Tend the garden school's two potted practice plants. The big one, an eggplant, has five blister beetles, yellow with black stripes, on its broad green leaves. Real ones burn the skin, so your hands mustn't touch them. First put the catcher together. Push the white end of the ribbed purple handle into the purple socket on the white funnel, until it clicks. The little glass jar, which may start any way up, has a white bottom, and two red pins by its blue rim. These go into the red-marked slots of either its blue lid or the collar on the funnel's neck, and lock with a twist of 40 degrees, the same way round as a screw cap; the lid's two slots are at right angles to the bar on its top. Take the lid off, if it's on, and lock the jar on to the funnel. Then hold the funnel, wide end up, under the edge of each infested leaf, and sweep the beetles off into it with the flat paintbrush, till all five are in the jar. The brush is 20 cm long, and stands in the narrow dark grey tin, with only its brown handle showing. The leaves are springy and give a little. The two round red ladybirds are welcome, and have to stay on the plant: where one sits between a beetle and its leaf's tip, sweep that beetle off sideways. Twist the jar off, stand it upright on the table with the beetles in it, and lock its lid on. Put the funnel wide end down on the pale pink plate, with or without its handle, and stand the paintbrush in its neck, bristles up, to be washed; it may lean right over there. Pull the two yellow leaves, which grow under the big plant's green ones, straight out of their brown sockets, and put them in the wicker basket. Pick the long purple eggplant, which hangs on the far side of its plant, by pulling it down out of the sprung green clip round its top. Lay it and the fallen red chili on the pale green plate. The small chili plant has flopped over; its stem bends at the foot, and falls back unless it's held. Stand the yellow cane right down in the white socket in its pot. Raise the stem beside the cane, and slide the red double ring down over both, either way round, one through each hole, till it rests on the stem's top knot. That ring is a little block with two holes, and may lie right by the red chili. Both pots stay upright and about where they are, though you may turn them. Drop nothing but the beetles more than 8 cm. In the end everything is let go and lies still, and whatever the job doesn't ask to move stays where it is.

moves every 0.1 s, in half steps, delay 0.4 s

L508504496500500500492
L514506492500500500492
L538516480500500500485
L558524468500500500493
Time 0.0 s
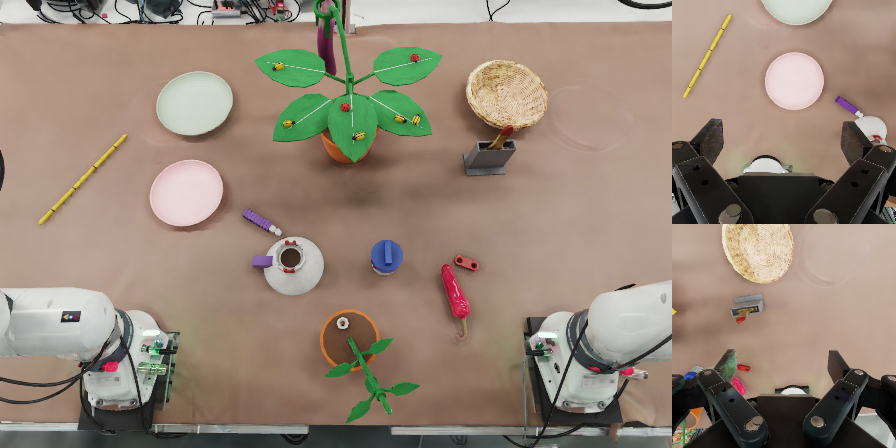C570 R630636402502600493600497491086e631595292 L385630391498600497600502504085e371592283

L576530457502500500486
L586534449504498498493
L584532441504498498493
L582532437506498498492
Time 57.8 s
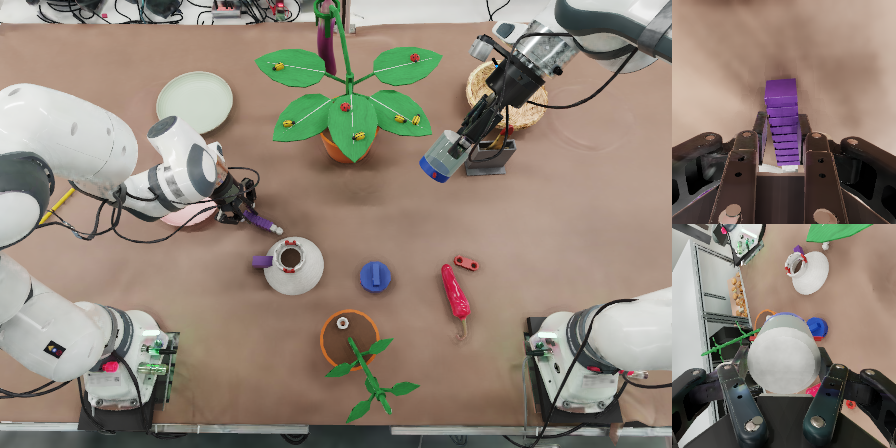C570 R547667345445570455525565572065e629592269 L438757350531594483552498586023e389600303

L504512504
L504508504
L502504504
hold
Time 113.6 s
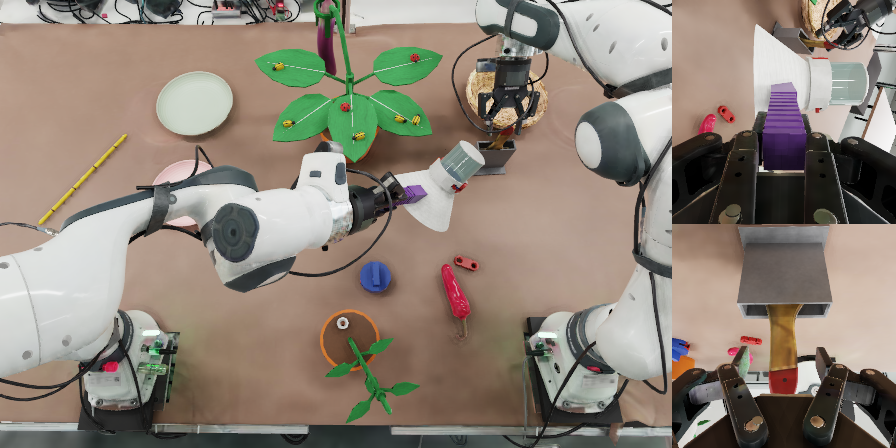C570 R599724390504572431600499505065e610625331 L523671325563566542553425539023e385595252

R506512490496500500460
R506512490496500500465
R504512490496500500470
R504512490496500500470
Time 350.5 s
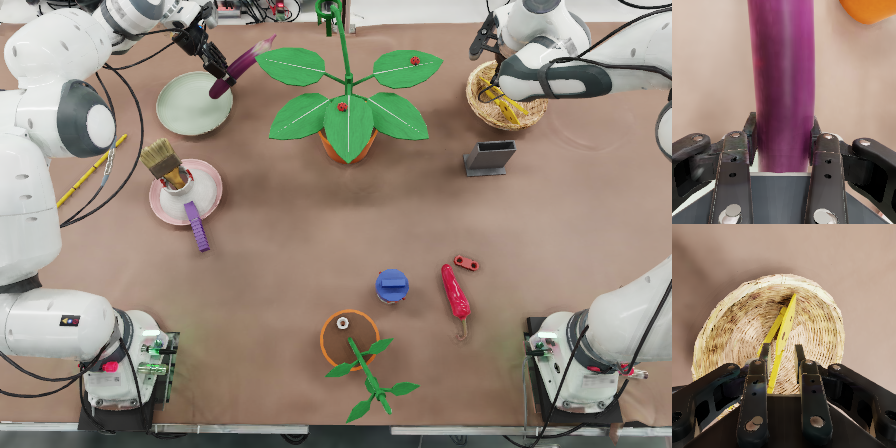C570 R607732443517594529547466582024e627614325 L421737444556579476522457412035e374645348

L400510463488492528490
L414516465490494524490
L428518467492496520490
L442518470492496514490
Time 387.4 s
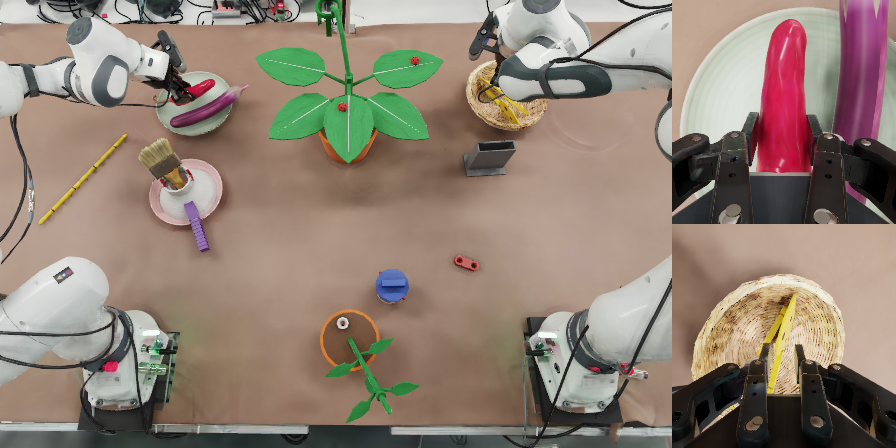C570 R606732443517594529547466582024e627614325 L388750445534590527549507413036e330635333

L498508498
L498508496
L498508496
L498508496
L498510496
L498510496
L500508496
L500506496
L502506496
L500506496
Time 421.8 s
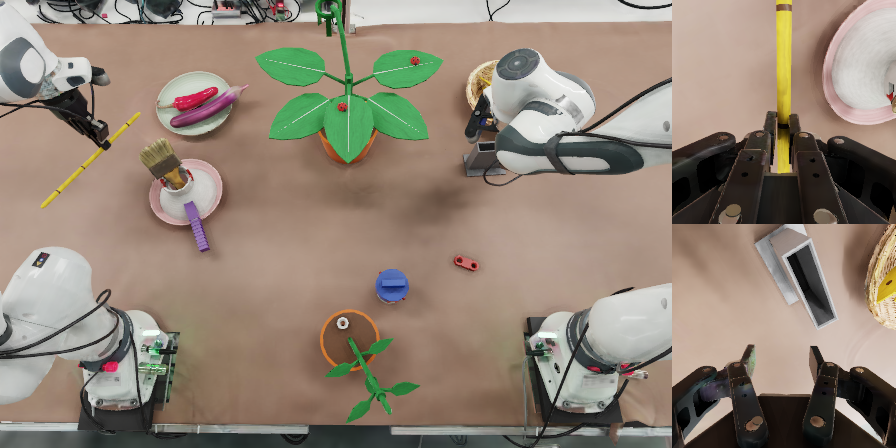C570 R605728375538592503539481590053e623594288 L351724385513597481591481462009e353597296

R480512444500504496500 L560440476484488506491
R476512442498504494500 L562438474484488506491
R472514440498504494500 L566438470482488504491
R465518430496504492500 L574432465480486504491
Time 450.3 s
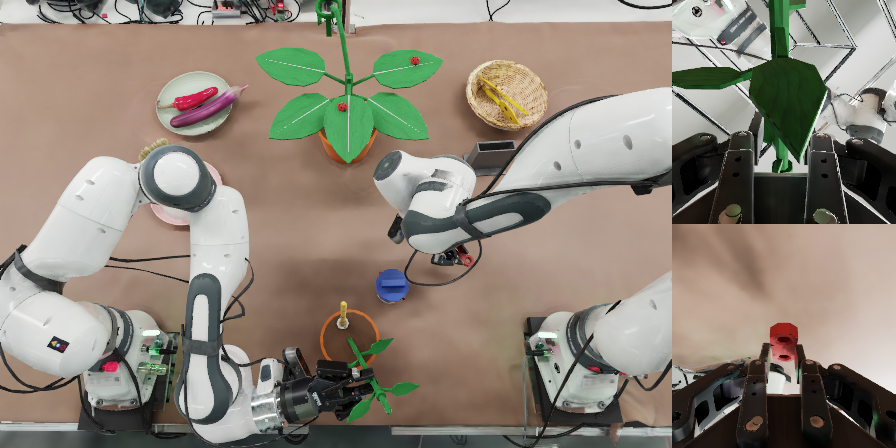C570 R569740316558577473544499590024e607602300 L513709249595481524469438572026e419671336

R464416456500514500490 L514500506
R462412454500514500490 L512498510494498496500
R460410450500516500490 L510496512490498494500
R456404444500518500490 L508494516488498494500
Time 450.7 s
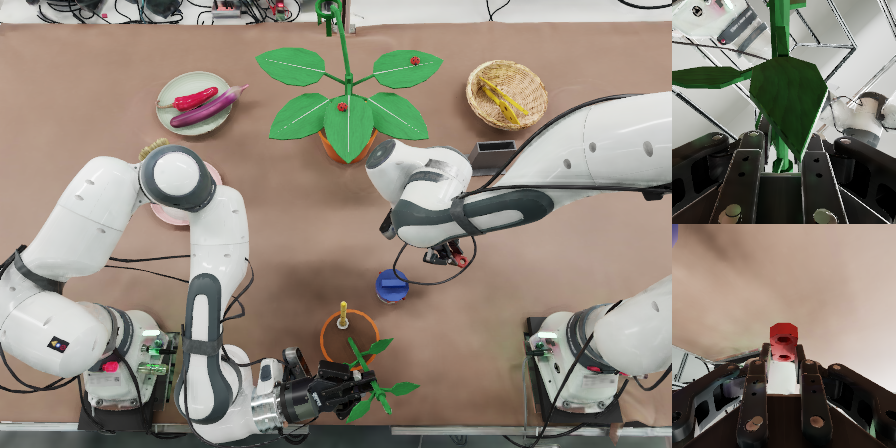C570 R564732313556577469548500588024e608600297 L513709249595481524469438572016e419671336

R464418452500516500490 L506494514490498494500
R464414450502516500490 L504488518488498492500
R464410444500516500490 L500486520484498490500
R462402438500518500490 L496482522480498488500
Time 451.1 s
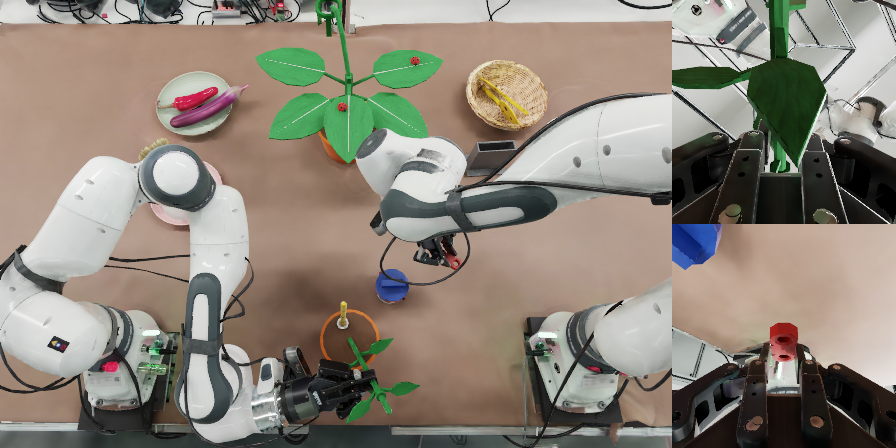C570 R557721309554576465554501584024e609599293 L513709249595481525469440573016e419671336

R470414446500516502490 L496482520484498490500
R470412444500516502490 L492482522482498490500e480524514
R470408442500518500490 L492482524480498488500e480524514
R466402436500520500490 L490480526478498486500
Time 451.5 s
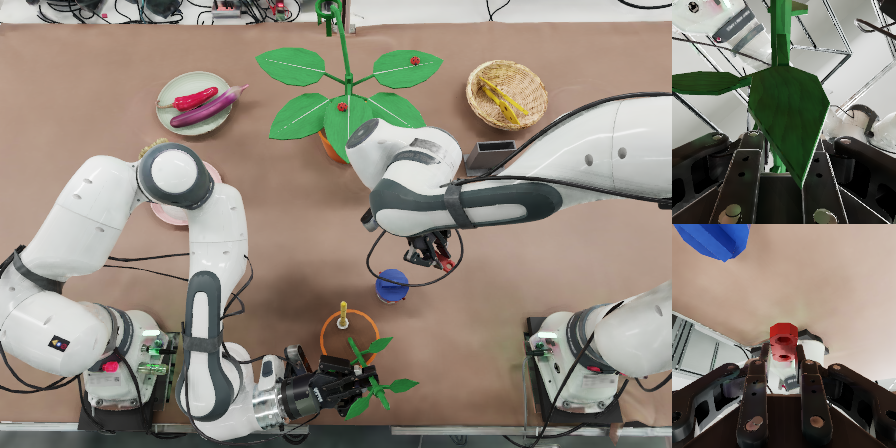C570 R551712305552576462559500580024e609598291 L513709251595480526468444576016e418671337

R472416444500516500490 L492480522484498488500
R470414442500514502490 L490480524484496488500
R468410438498516502490 L488480526482496488500
R464402432498518500490 L486480530480496486500e480520514
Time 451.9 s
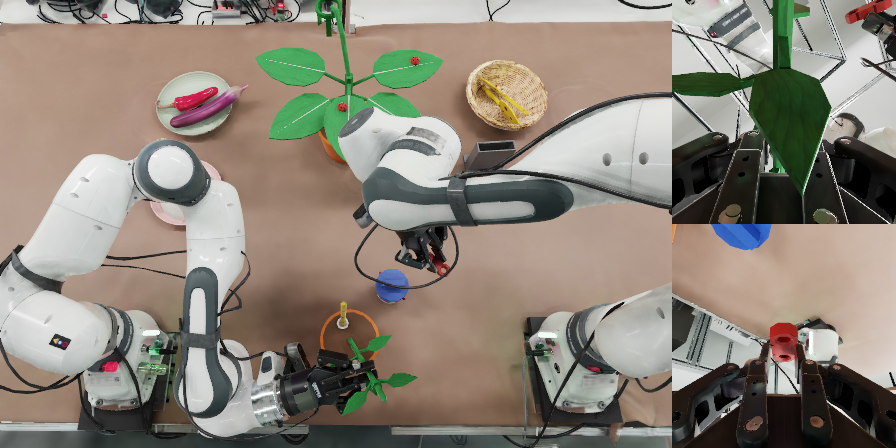C570 R545702301549576458565499576024e609597288 L512707254594480527466452581016e416671339

R472416440498516500490 L488482526484496488500e484518510
R466416440500516502490 L488482528482496486500
R458416438498518502490 L488482528482498486500
R452410432498520502490 L486480532480498484500
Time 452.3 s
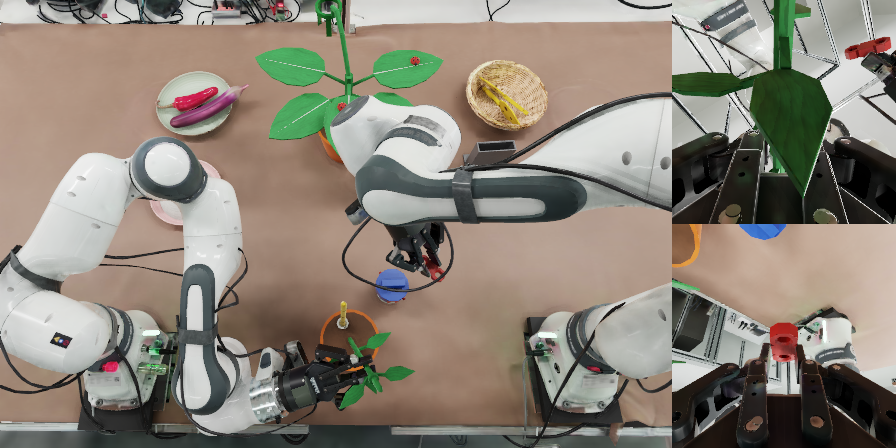C570 R540693297547576455570499571024e610597286 L511706256593479529465459584016e414671340

R464426442498514502490 L488484528486498488500
R454432442498514502490 L486486528484496488500e482514510
R444438440496516502490 L484488528482496488500e484514510
R430436435494518500490 L484488530480498486500
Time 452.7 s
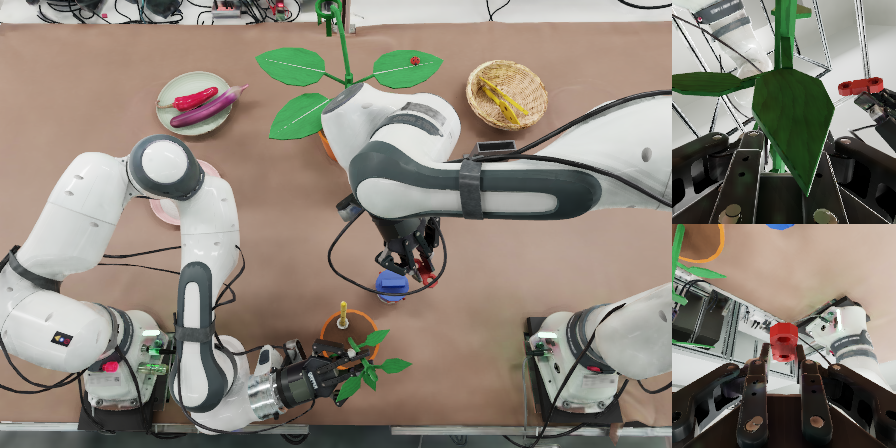C570 R534684292543576452576498565024e610596284 L510705259593478531463468587016e412671341

R442448442494514500490 L486490524486498488500
R432452442492514500490 L486490528486498488500
R424454443490516500490 L484490532484498486500
R414454441488518502490 L484490534482496486500
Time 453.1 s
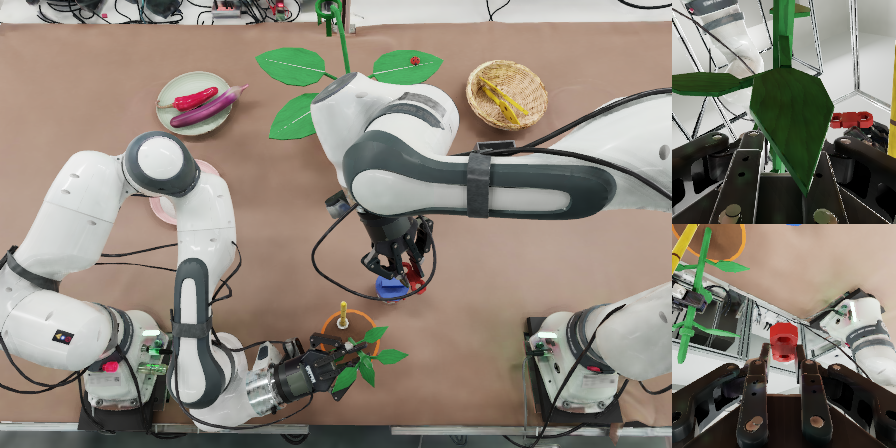C570 R528677288539578451580498560024e610596284 L509704262592478533462475589016e410671342

R422458445490514502490 L484490530486496486500e486508508
R428460449490514502490 L486490528488496488500e488508506
R436462450490512502490 L486492522488498488500
R442462452490510502490 L488492520490498488500
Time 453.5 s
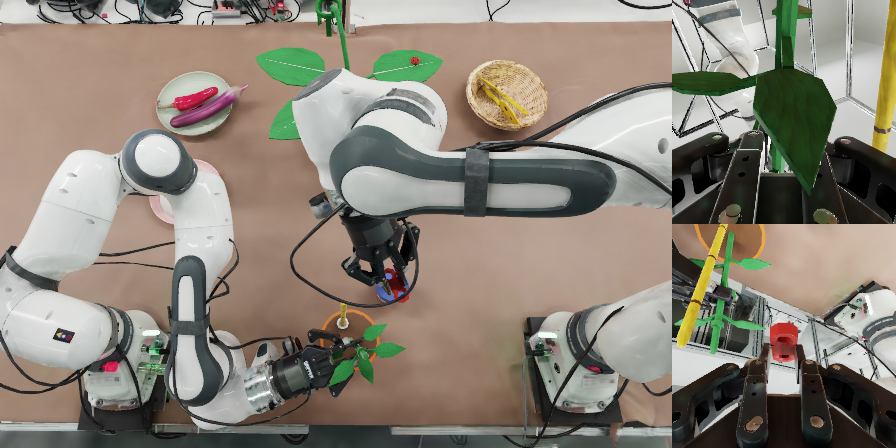C570 R519672283535579449585497553024e607598286 L508703265591477535462485591016e409671343

R448462452492510504490 L488490520492498490500
R456464454492508504490 L488490520494498490500
R462466456492506504490 L490490518494498490500
R472468458492504502490 L490490516496498490500e494500504
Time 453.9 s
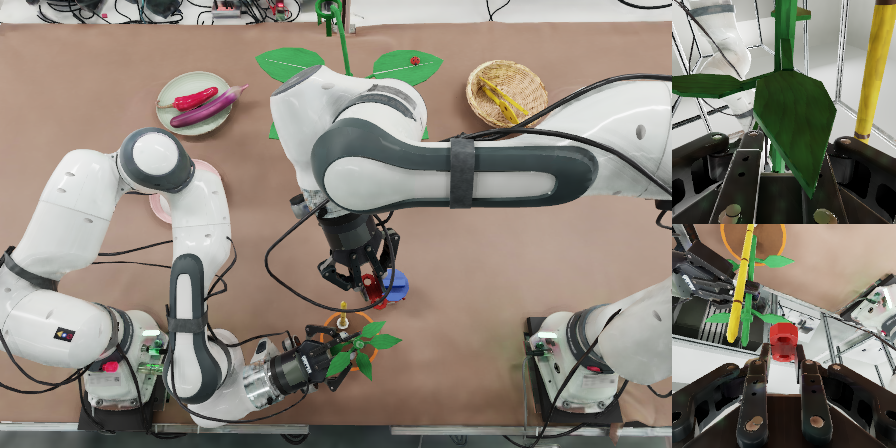C570 R510669280531578446588497547024e603600291 L507703267590477537460493592016e407671344

R474470460492504502490 L490490514496498492500e494500502
R474472460492504502490 L492490514498498492500
R474472460492504502490 L492490514498498492500
R472470460492504502490 L492492514498498492500
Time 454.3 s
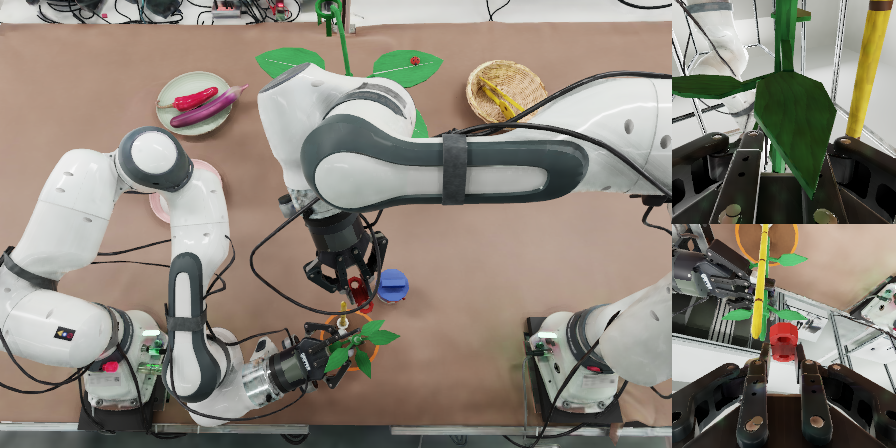C570 R504667279529578445590498544024e600602292 L506703269590477538460496592016e406671344

R478472460492504502490 L492492514498498492500
R482474464492502502490 L492492512498498494500
R488476464492502502490 L494492510500498494500
R490476466492500502490 L494492510500498494500
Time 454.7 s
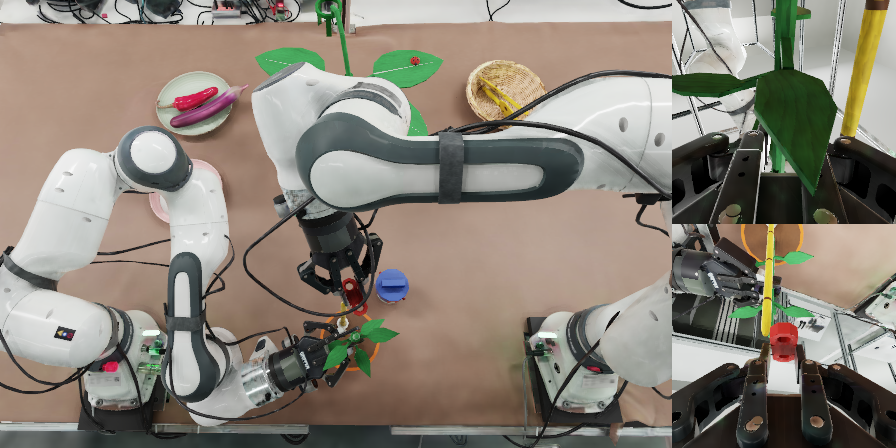C570 R502667278528578444591498542024e599603293 L506702269589477539460498592016e406671344

R490476466492500502490 L494492510500498494500
R490474466494500502490 L494492510500498494500
R492474466494500502490 L494492510500498494500
R492476466494500502490 L494492510500498494500
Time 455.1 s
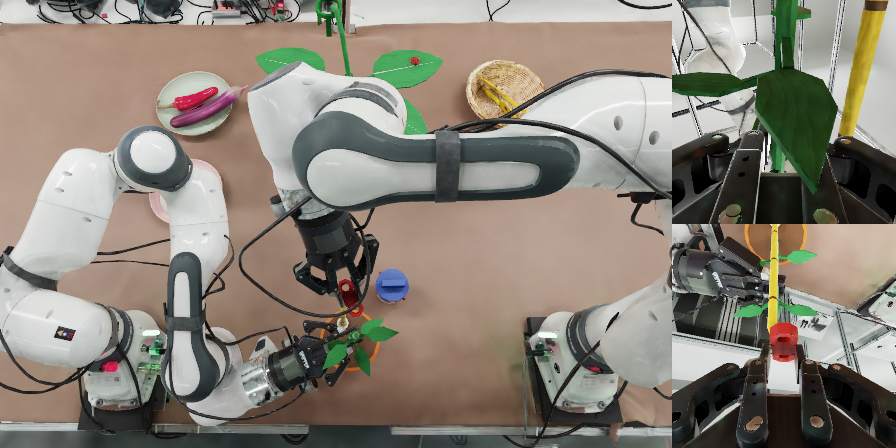C570 R501666278527578444591498541024e598603294 L505702270589477539460499592016e406671344

R492476466494500502490 L494494510500500494500
R494476466494500502490 L496496508
R494476466494500502490 L498498504
R494476466494500502490
R494476466494500502490
R494476466494500502490
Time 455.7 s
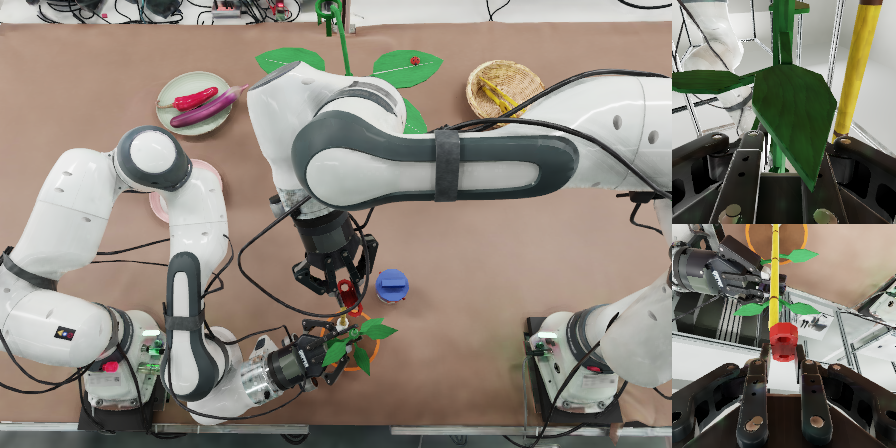C570 R500666277527578444591498541024e598604294 L505702271589475539460500591016e406671345

R494478470494500502490
R496484480
R500492490
R502496496
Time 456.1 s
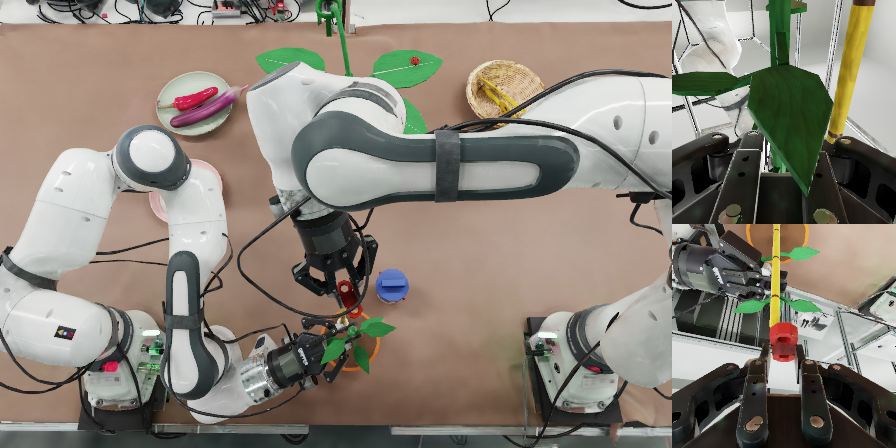C570 R500666277527578443591498541024e598603294 L505702271588475540459501591016e405671345

R504496498
R504498498
R504498498
R504498498
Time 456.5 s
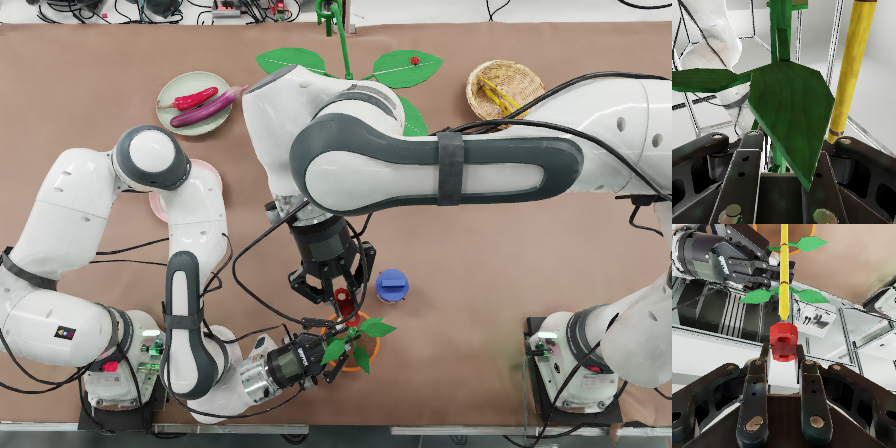C570 R499664273526577442591500541024e598603293 L504701271588474539460501591016e405671345

R504498498
R504498498
R504498500
R504498500
R504500502
R504500502
R504502502 L500502504
R506504500 L500502506498498500500
R506510498 L500502506
R508514496 L498500508496498498500
R508520496 L498500506
R508524494 L498500506
R506522496 L500500506
R506518496 L500500504
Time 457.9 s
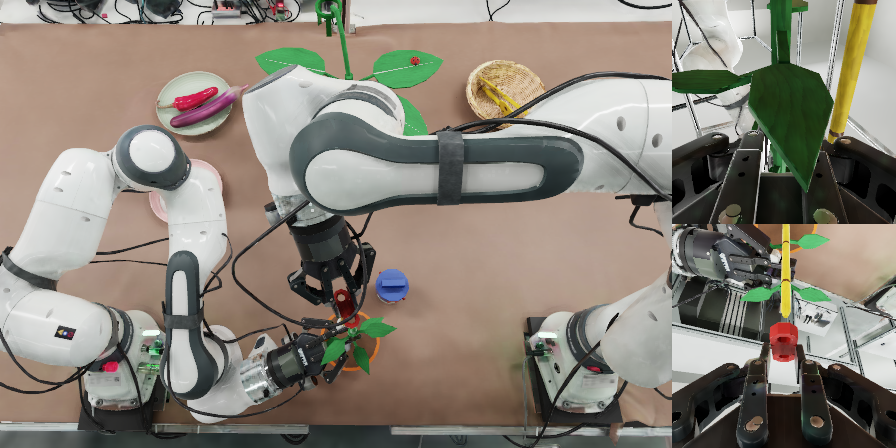C570 R499663273526577441591501541024e598603293 L504702271589475539460501592016e405671345

R506512498 L500500504
R504508500 L500500504e504498498
R504506502 L500500504e504498498
R504506502 L500500504
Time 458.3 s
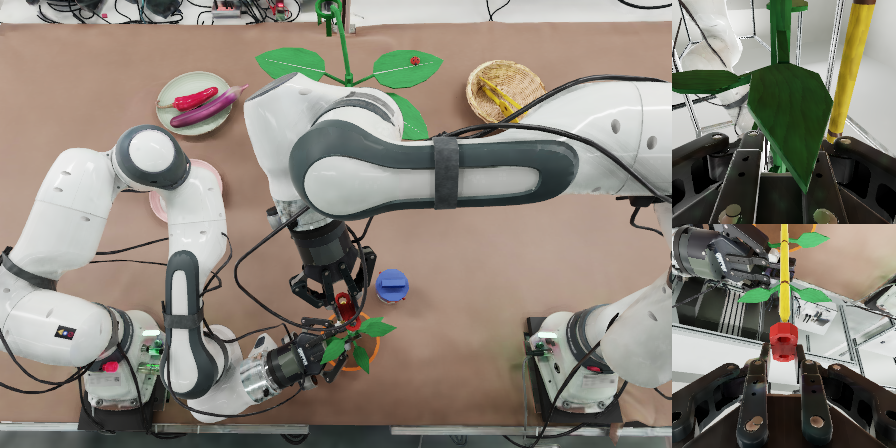C570 R500665272527576441591500541024e598603293 L504701271588474539460501592016e405671345

R504506502 L500500504
R504506502 L500500504
R506508502 L500500504
R506508502
R508510502
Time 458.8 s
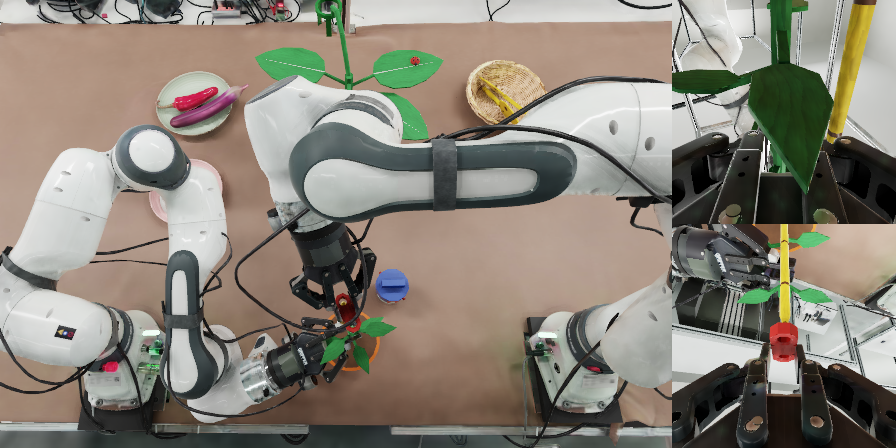C570 R500666272527576441591499541024e598603293 L504701271588474539460502592016e405671345

R508512502
R508516502
R508518504 L500504498
R508514504 L502504498
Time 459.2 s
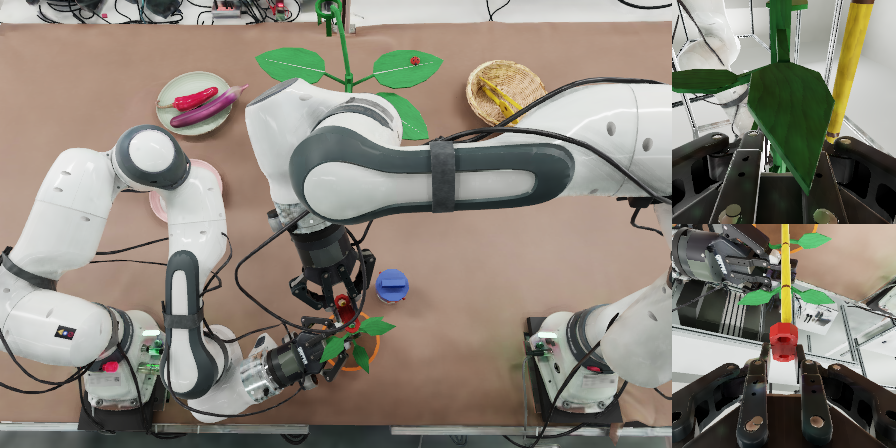C570 R499667272527576441591499540024e598603293 L504701272588474540459503591016e405671345

R508514504 L502504498
R508514504 L502504498
R506512504 L502504498
R506516504 L502504498
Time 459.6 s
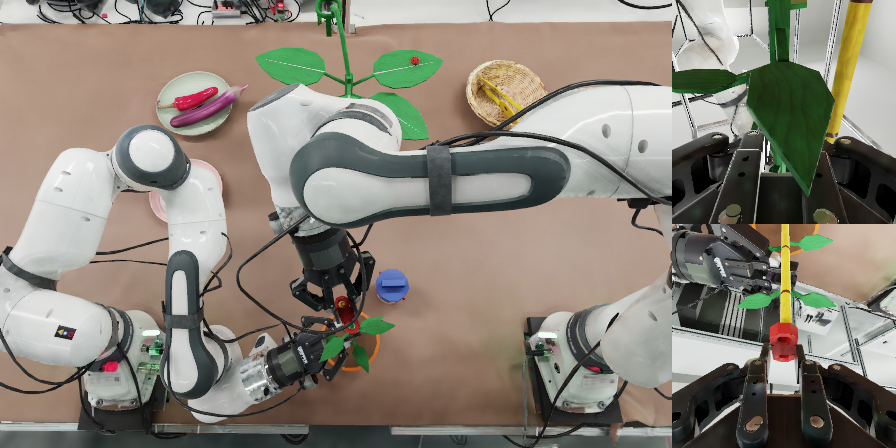C570 R499670271527576440592499540024e598603294 L504701272588474540459503591016e405671345

R506516504 L502504498
R506516506 L502504498
R508514506 L500502498
R508512506
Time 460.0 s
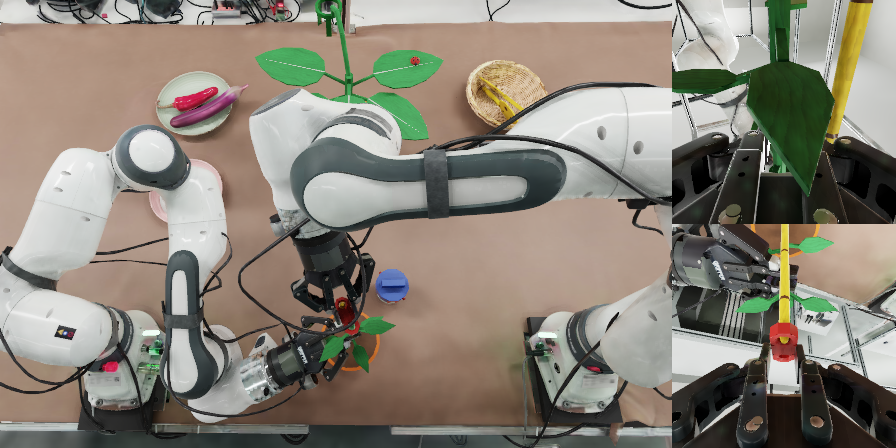C570 R499672271526576440592500540024e598603294 L504701272588474540459503591016e405671345

R506508506
R506504506
R506502506504498504490
R506500508504498504490
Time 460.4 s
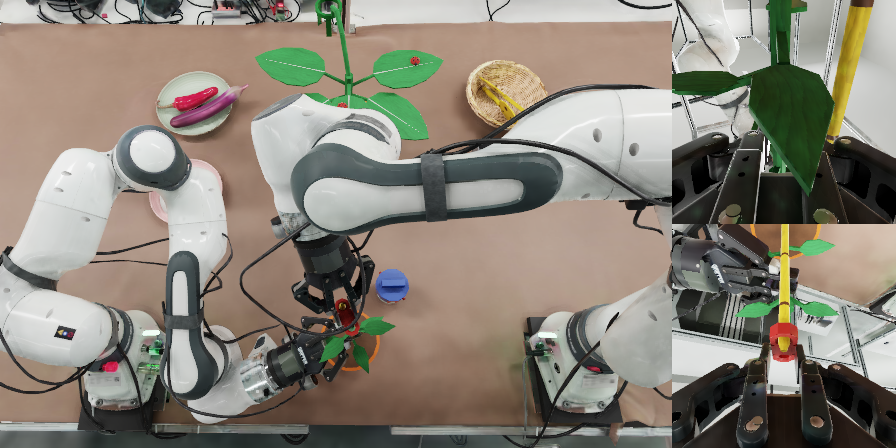C570 R499674271526576440592500540024e598603294 L504702272588475540459503591016e405671345

R506500506
R508500506
R508500506
R508500506
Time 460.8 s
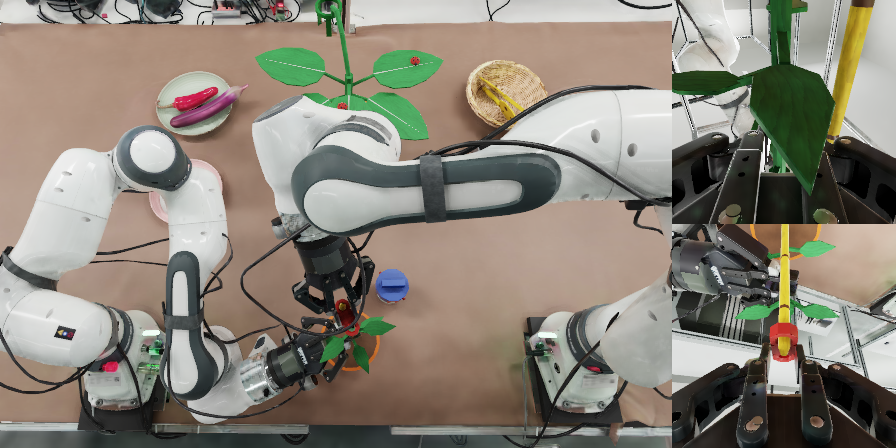C570 R499675271526576440592500540024e598603294 L504702272588475540459503591016e405671345

R508500506
R508498506
R506498504
R504498504
R504500502
hold
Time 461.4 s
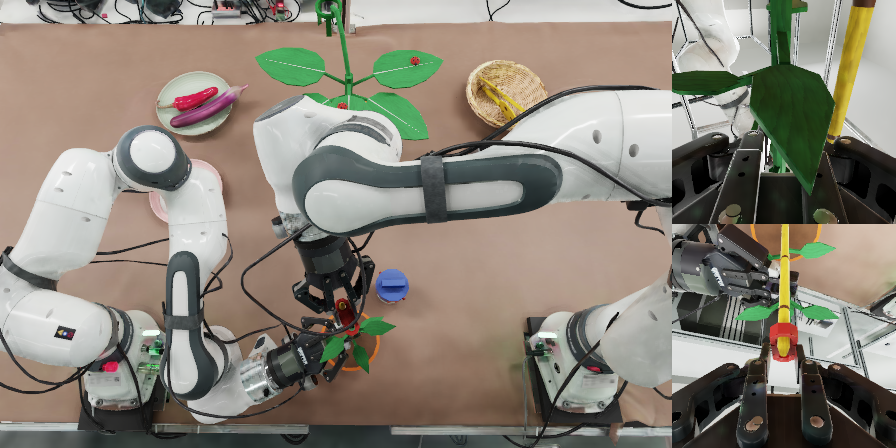C570 R500675271526576440592500540024e598603293 L504702272588475540459503591016e405671345

hold
hold
hold
hold
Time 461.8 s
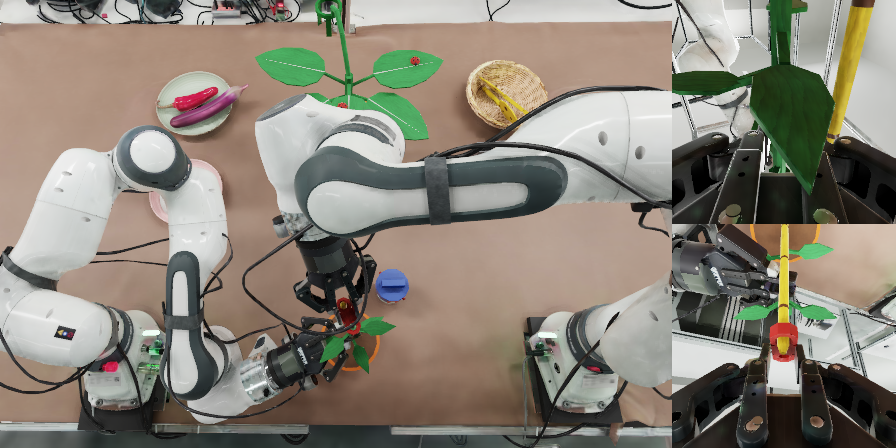C570 R500674272525577441592500540024e599603293 L504702272588475540459503591016e405671345

hold
hold
hold
hold
hold
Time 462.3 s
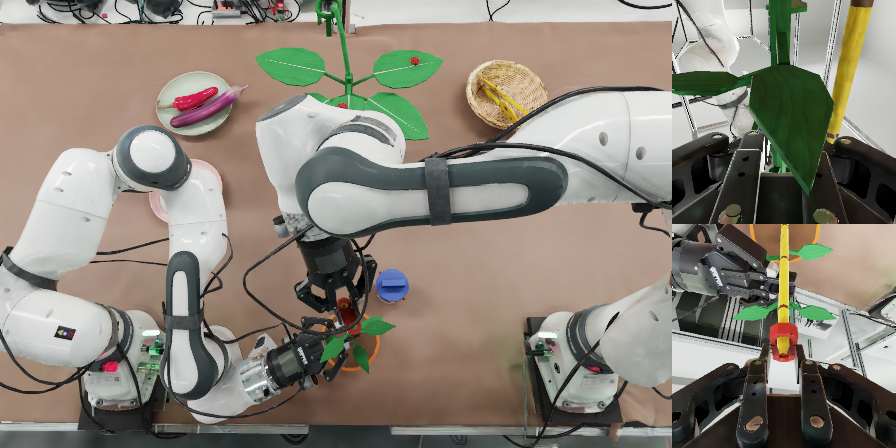C570 R500675272525577441591501540024e599602293 L504702272588475540459503591016e405671345

R498502500
R498504500
R498508500
R498510500500500502490
R498514500
R498516500
R500516500
R500516500
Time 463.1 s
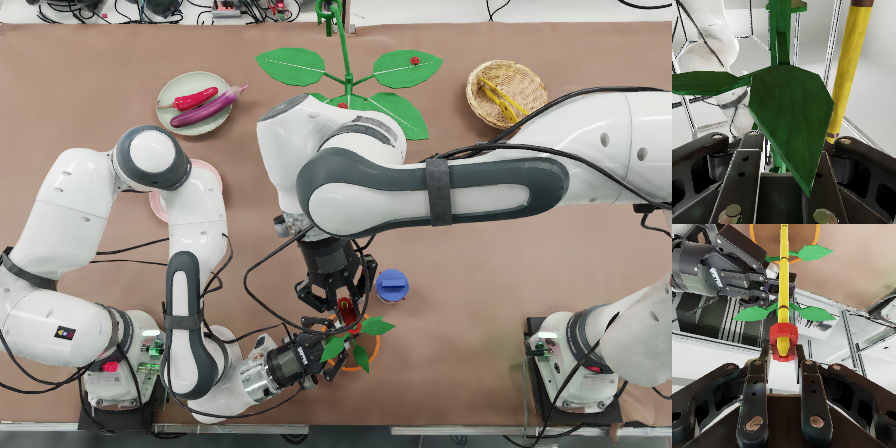C570 R500675272525577442592501540024e599602292 L504702272588475540459503591016e405671345

R500516500
R500518500
R500516500
R500516500
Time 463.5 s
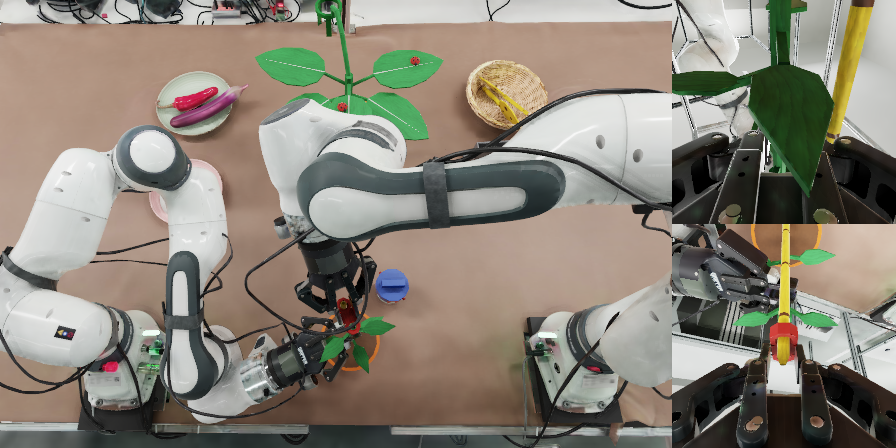C570 R500677272525577442592501540024e599602292 L504702272588475540459503591016e405671345

R498518500
R498516500
R498518498
R498520498
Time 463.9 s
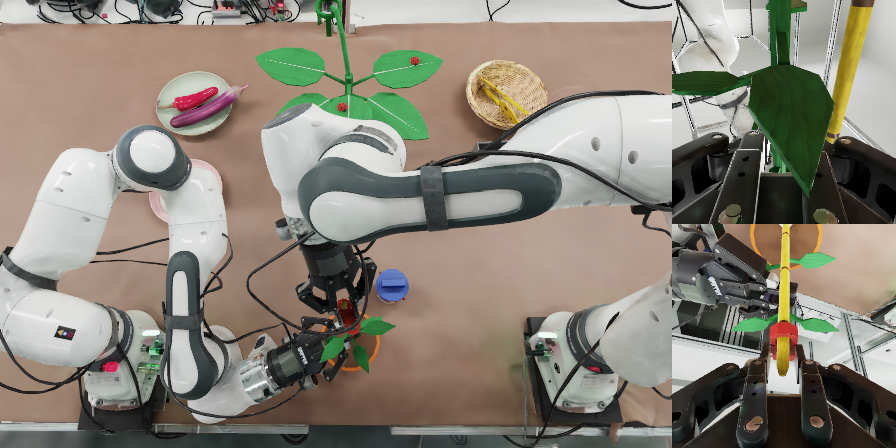C570 R500679272524577442592502540024e599602292 L504702272588475540459503591016e405671345

R498518498
R498520498
R498522498
R498520498
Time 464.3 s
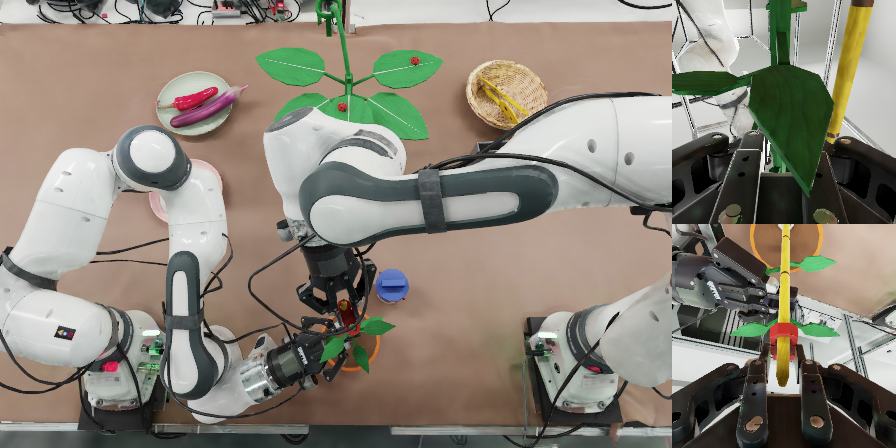C570 R500682272524578441592502540024e599602293 L504702272588475540459503591016e405671345

R498522498
R498522498
R498520498
R498518498
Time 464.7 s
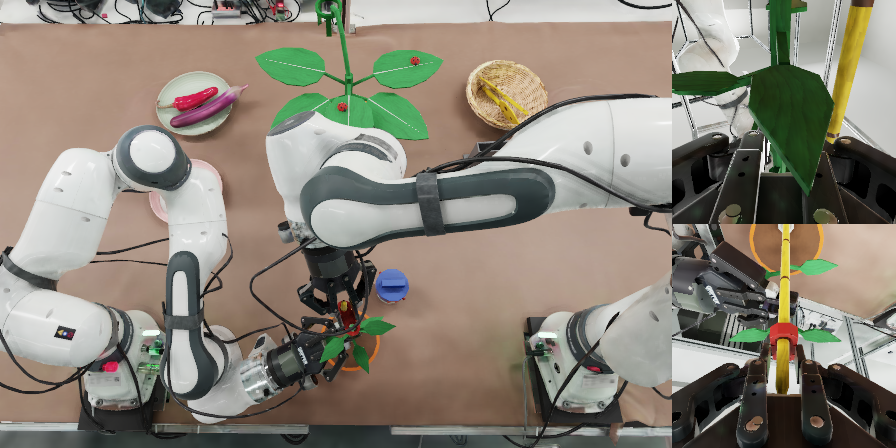C570 R500684272523578442592502539024e599602293 L504702272588475540459503591016e405671345

R498518498
R498514498
R498512498
R498510498
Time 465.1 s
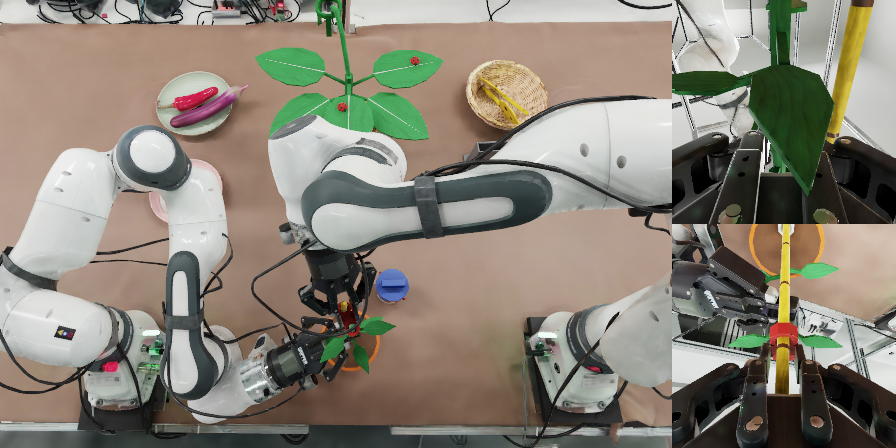C570 R500686272523578442592502539024e599602293 L504702272588475540459503591016e405671345

R498510498
R498510498
R498510498
R498508498
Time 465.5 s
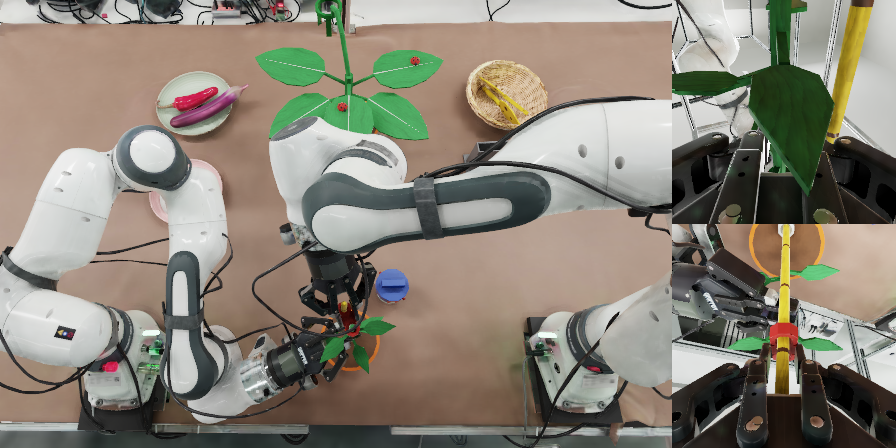C570 R500687272523578442592502539024e599602293 L504702272588475540459503591016e405671345

R498508498
R498508498498496498514 L500500500500500500510
R498508498 L500500500500500500510
R498506500500498498520 L496502498500500500509
R498502502500500498514 L490502494
R498496502500500500509 L476508488
R496492502 L462512482
R498490502 L438516470
